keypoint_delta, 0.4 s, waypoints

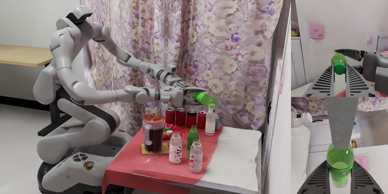R 315 606 1661, 100 5 4, 5 -99 -11, 72. L 250 594 1740, 56 11 -82, -83 0 -56, 34. Camera 930, 0 34 94, 100 0 0

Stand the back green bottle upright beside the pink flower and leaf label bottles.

R500500498502472496499525503 L500499500515500509486500489
